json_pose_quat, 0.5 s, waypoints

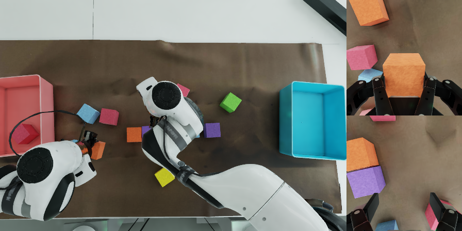R 582 68 118, 4 15 -99, 98 -17 1, 87. L 428 298 147, 5 3 -100, -97 24 -4, 61. Camera 461 16 899, 13 -3 -99, 0 -100 3
{"right": {"position": [0.582, 0.068, 0.118], "rotation": [0.044, -0.763, -0.642, -0.063], "gripper": 0.087}, "left": {"position": [0.428, 0.298, 0.147], "rotation": [0.028, -0.617, 0.787, -0.002], "gripper": 0.061}}

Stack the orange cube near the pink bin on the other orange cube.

{"right": {"position": [0.661, -0.036, 0.108], "rotation": [0.087, -0.840, -0.516, -0.145]}, "left": {"position": [0.485, 0.165, 0.149], "rotation": [0.002, -0.720, 0.693, -0.001], "gripper": 0.022}}
